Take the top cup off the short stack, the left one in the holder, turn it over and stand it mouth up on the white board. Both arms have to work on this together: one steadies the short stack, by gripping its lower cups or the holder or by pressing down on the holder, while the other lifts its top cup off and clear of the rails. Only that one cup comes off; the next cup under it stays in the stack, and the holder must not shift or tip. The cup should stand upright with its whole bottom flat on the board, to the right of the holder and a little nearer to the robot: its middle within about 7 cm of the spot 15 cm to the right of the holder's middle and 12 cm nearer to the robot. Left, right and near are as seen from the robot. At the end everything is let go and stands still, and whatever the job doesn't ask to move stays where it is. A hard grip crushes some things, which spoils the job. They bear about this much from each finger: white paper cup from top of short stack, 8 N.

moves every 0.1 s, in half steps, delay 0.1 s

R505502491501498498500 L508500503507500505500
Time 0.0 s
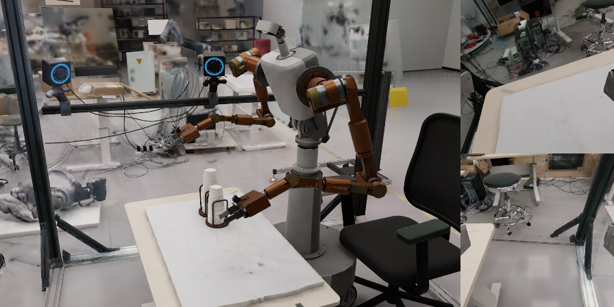C520 R417681802413537467466504594084e556667863 L492680589413537467479531593084e637667629

R503504491504498495500 L512500508516500510500
R512510472506494489500 L529500515534498518500
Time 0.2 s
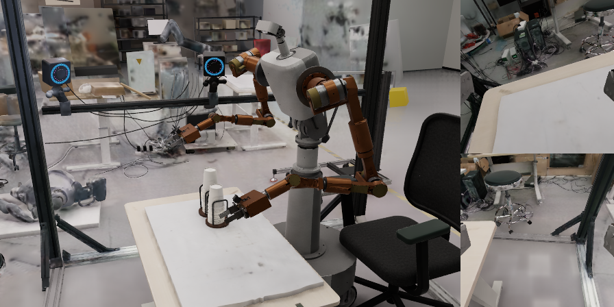C520 R418682801414539466465504593084e556667862 L493679590412536469478527594084e639667630

R520512456507488487500 L541500521548498526500
R528514446509484486500 L549504530562496529500e567454515
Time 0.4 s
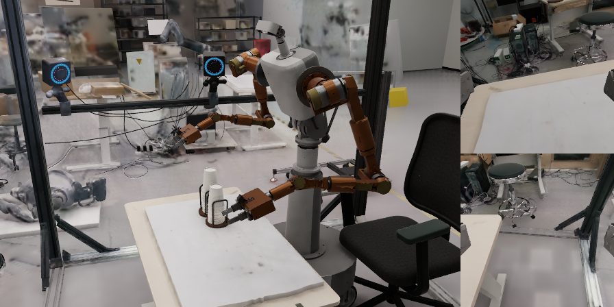C520 R421683796418544464462504592084e555668860 L496679591409532473475510596084e644664633

R532516439512482483500 L550504537572496530500
R532516435512482483500e468520471 L548504545573496526500
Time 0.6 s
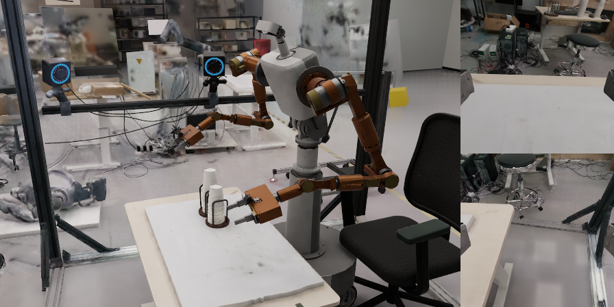C520 R425685789423550460456504590084e552670859 L501678595406527479474482595084e651659635

R529516436509480486500e466520471 L544504550575496523500
R531516437508478488500 L537506556576496519500
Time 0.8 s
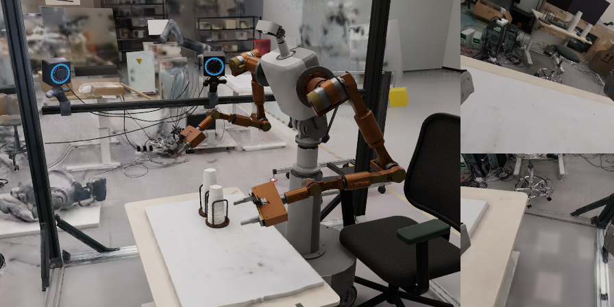C520 R429687782430556457449502586084e549672856 L506678599404522484475453585084e657654636

R531518437510476489500 L532510558577494517500
R531518437510474491500 L526510563577494515500
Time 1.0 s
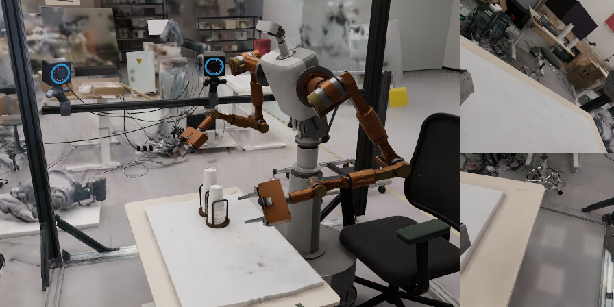C520 R433688774437561452441502581084e545674854 L510678605403519488478429567084e661650637

R532518439509474493500 L523510568576494512500
R532518441508472496500 L516510574574492512500
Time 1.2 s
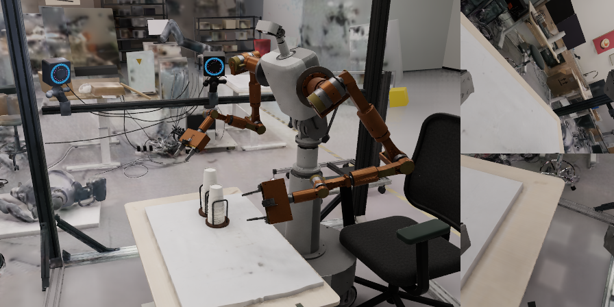C520 R438690766444565448433502574084e540675853 L513679611402516490481411542084e664647639

R532518441505470498500 L513512577573490509500
R531518443505468498500 L510514580572490507500
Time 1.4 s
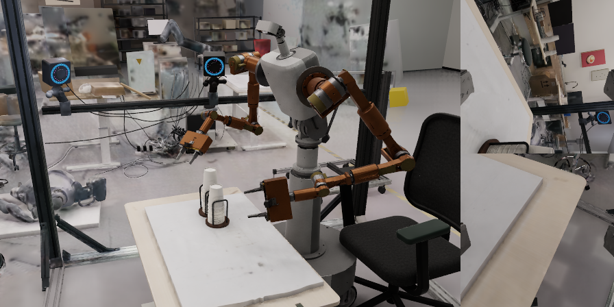C520 R442692759452567444425502566084e536676852 L514680619401514491485402514084e665645642

R530518445504466499500 L505514580572488507500
R529520449501466503500 L500514583569486508500
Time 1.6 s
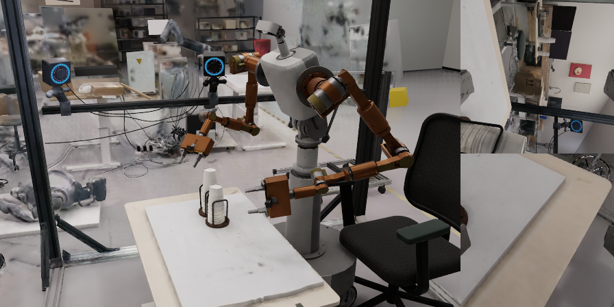C520 R447694752460568439417501555084e531677853 L515681628401514491488402486084e666643647

R528520451499464502500 L496514588569486508500
R528518453495464502500 L493514591568486507500
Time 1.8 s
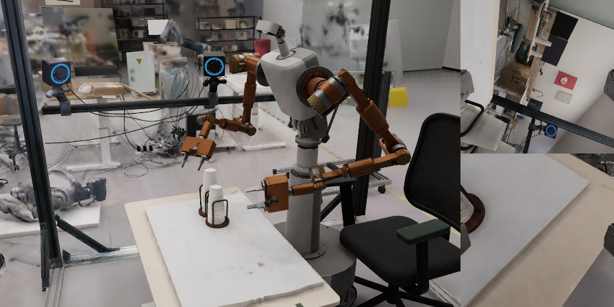C520 R451696746469568434410501543084e526677854 L515682636402513489493409460084e665642654

R527518454492462504500 L491514590566484507500
R527520461490462503500 L488516591564482506500
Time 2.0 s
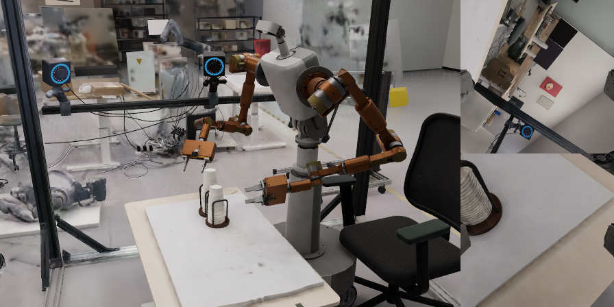C520 R455698740479566428404501529084e520677856 L514684646402513486498422437084e664642661

R524518462489462502500 L486516593562480505500
R523518466487460502500 L481516595561480507500e473528499
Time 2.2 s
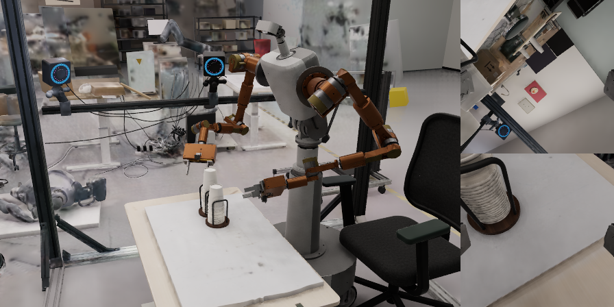C520 R459700736490563423401501513084e515677858 L513685655403515482506440421084e661641667

R522516469482460502500 L478516596561480509500
R518514474483464500500 L480516591552480508500
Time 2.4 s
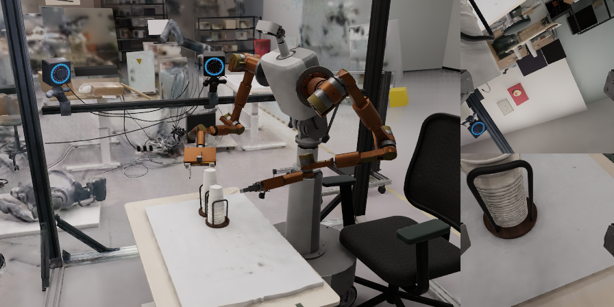C520 R463702732503558419400500497084e509676858 L511687665404517477515460409084e658644668

R514514478484466496500 L480514584548480509500e446554485
R508510484486474497500 L482510568538484507500e448550484
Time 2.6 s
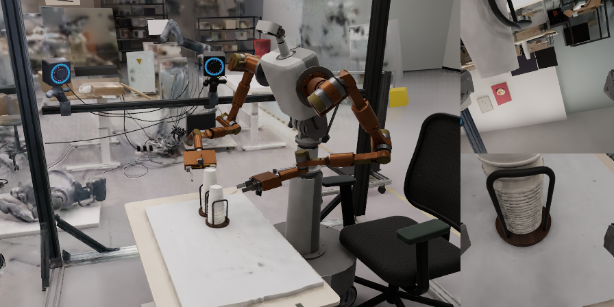C520 R466704729515553416402500482084e504676858 L509689674406519472524479405084e653649668

R504506489488480498500 L485508554528490506500
R503504492492486497500 L489506536518494504500
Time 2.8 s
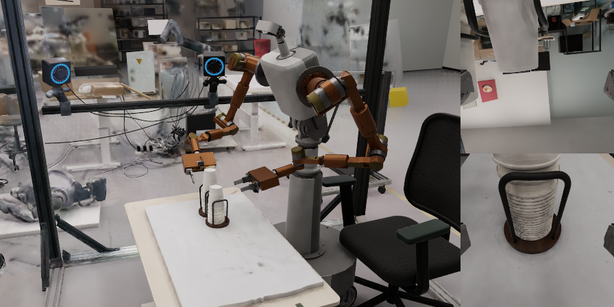C520 R468705727524548416404500473084e501676856 L507690681407520470529493405084e648653667

R495502496496494499500 L494504523510496501500e469530478
R492502499 L498502512e479524475
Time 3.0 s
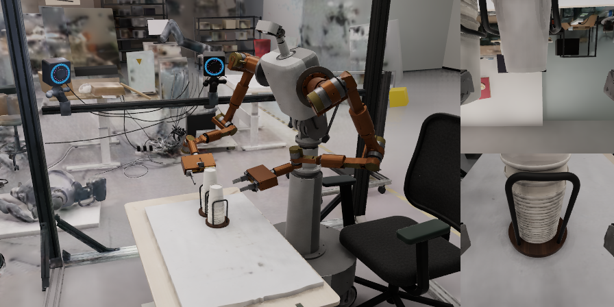C520 R469705727529546416405501468084e499676854 L506690684408521468532499405084e645656667

R491502501 L498500506
R490500503 L501502504
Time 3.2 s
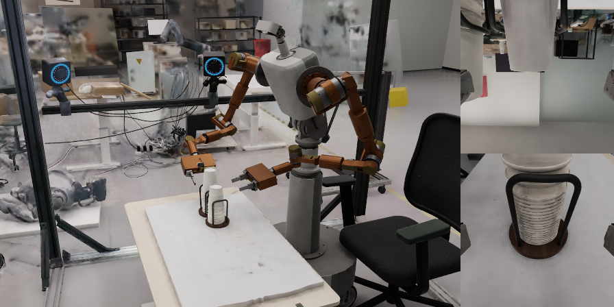C520 R469705726529546416406501467084e499676854 L505690685408521468533501406084e643658665

R492500504 L503502503
R493502502 L503502503
R494500500 L501502504
R496500501
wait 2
R500506494496500499500 L494502500498500506500
R500512487494500498500 L487504500496500511500
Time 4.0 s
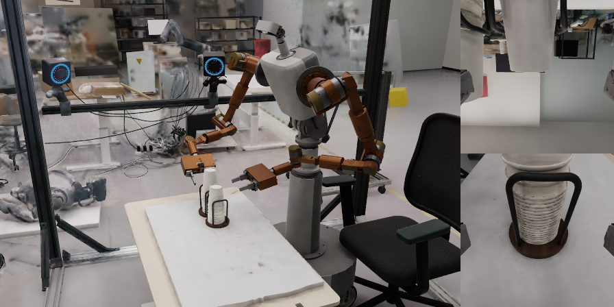C520 R469706726529545416406500467084e499676854 L505691685407520468533501406084e642658664

R506522470492500497500 L471506498493500519500e435554445
R509532457491498497500 L457510495491500526500e407568433
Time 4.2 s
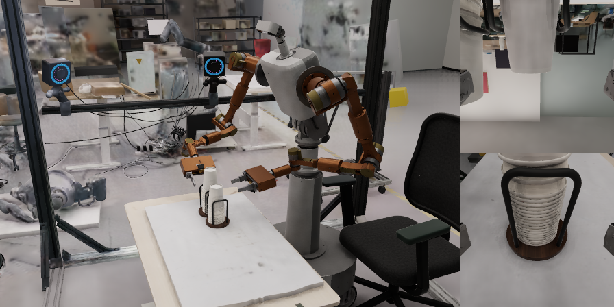C520 R468708724529543415405500467084e500677852 L503691685407515468533500406084e638662661

R511528451492500497500 L444508491489500530495
R513524452494500498500 L441508487490498528495
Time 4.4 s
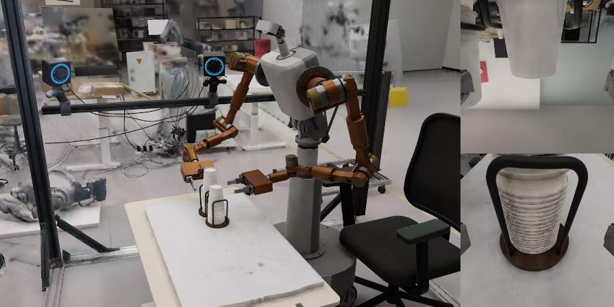C520 R469711720530540413406500467084e501678847 L499693684406504467533500406082e629668655

R512518460 L444504491493500521495
R509514469 L446502489495500515495e417530466
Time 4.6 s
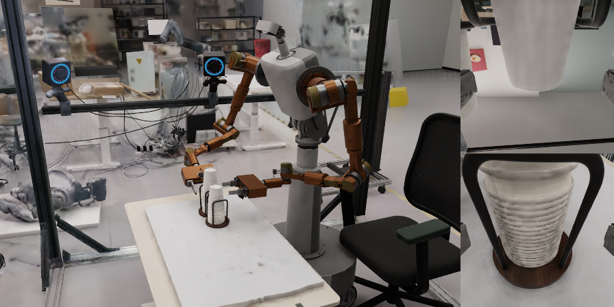C520 R471713715531538413406500467084e502679843 L493694684406494467533500406078e620672652

R507510479 L457502489496500511495e424524464
R505504487 L461500490497500508500
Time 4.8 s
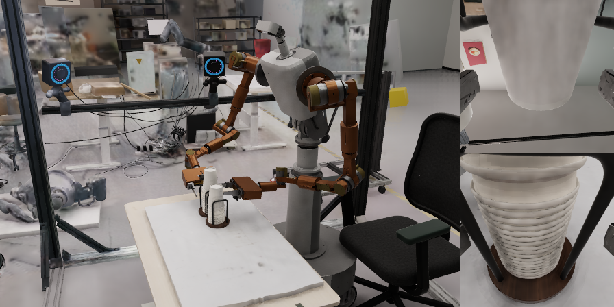C520 R472714712531537413406500467084e503679840 L487694682406489467534500406075e612675650

R502502494500500500495 L476500491
R500500500500500500495 L485500495
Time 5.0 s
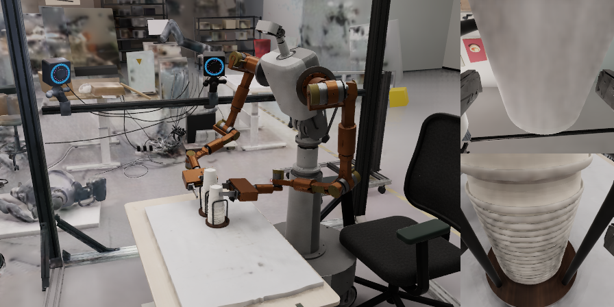C520 R472715711531537413406500467082e503679839 L484694682407486467533500406073e607676648

R498500499500500500495 L492500497499500502495e472506477
R500500500500500500495 L496498499499500502495e470508472
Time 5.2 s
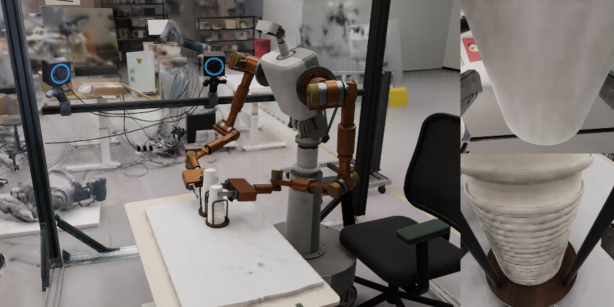C520 R472715711531537413406500467079e503679839 L483694681407486467534501406071e606677647

R500500500500500500495 L496500499500502500495
R500500500500500500495 L499500502500500500495
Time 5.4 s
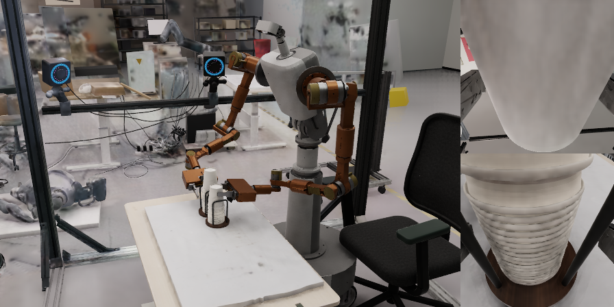C520 R472715711531537413406500467076e503679839 L483694681407486467533501406067e603677645

R500500500500500500495 L500500500500500500495
R500500500500500500495 L500500500500500500495
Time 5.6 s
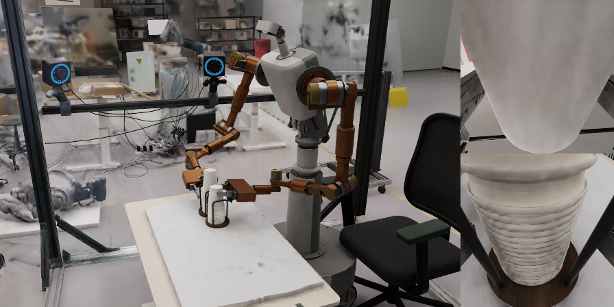C520 R473715711531538413406500466072e503679839 L482694681407486467533501406064e603677644

R500500500500500500495 L500500500500500500495
R500500500500500500495 L499500502500500500495
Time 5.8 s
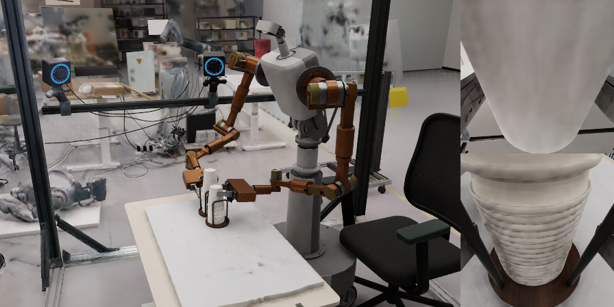C520 R473715711531538413406500466070e503679839 L482694681407486467533501406060e603677644

R500500500498500499495
R500500500500500500495
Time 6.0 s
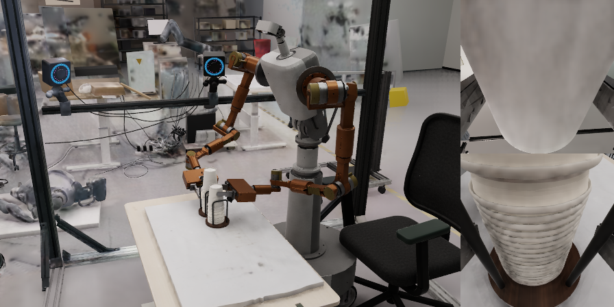C520 R473715711531537413406500466070e503679839 L482694681407486467533501406059e603677644

R500500500500500500507
hold
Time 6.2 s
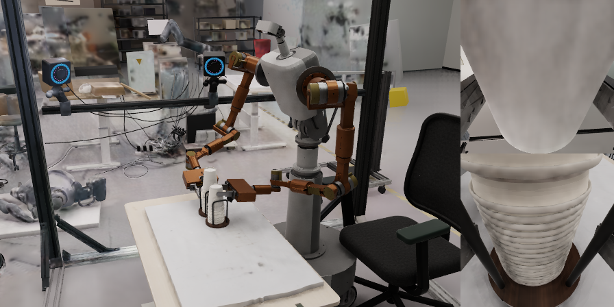C520 R473715711531537413406500466070e503679839 L482694681407486467533501406059e603677644

L500494500
L500488500
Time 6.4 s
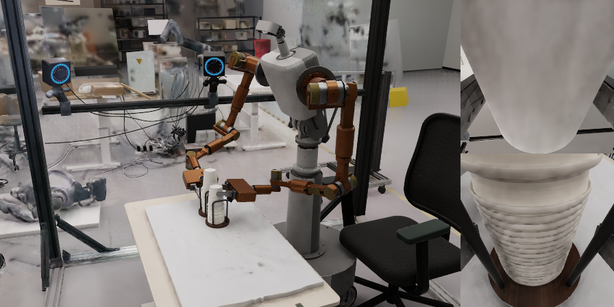C520 R473715711531537413406500466070e503679839 L482694681407486467534501406059e603677644

L501476498
L500466500e495502479
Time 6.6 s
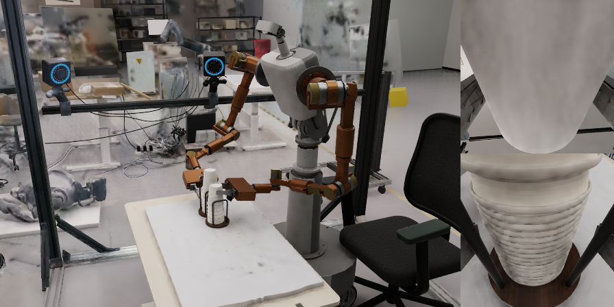C520 R473715711531537413406500466070e503679839 L482692681407486467534501406059e603678644

L500452500e495502477
L500440500
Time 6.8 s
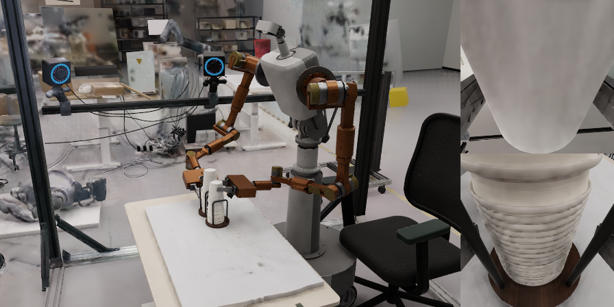C520 R473715711532537413406500466070e503679839 L482688681407486467534500406059e603678642

L500430500
L501426498
